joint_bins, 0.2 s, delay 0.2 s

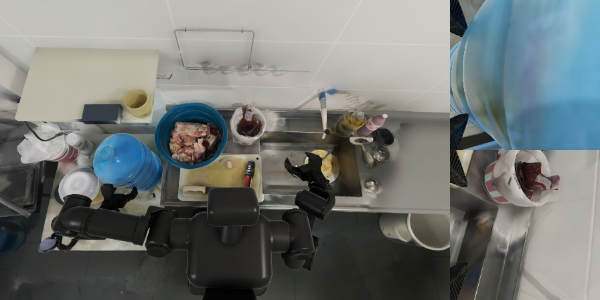R joints 20 -8 -27 -154 17 71 58, 375 -327 369, 78 23 -58, 29 -96 1, 95. L joints 32 106 -64 -104 97 -54 0, 229 564 199, 68 0 -74, 0 -100 0, 95. Camera 41 12 1506, 29 1 -96, 1 -100 0

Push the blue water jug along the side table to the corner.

128 128 128 128 128 128 128 255 123 128 125 128 127 129 127 255
